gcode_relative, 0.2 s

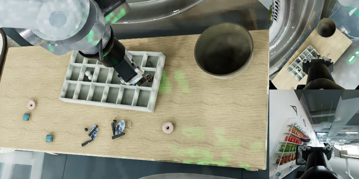R -10 -888 925, 28 -86 44, -96 -25 11, 98. L 381 145 273, -1 -1 -100, -74 -67 1, 15. Camera 151 -185 933, 27 45 -85, 16 -89 -42

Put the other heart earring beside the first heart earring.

T2 G91 G1 X8.7 Y2.9 Z-2.8 A0.0 B0.1 C-4.5 S8.9
